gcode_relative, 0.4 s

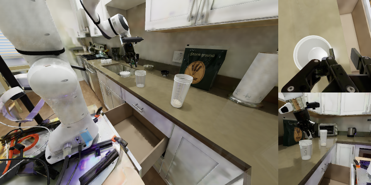R 448 140 684, -5 -50 -86, -99 16 -3, 36. Camera 35 -418 855, 55 66 -51, 77 -64 0

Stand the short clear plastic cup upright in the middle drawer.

G91 G1 X0.1 Y-0.3 Z0.3 A0.0 B0.0 C0.0 S35.9
